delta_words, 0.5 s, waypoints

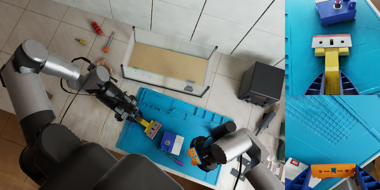R 210 999 26, -18 98 -8, 34 -1 -94, 67. L -12 1042 181, 65 61 -45, -57 0 -82, 21. Camera 1055, 0 96 27, 100 0 0

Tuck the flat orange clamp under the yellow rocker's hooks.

R left 99 up 32 away 84 tipnear 1 cw 33 tipright 5 close 41 L close 21
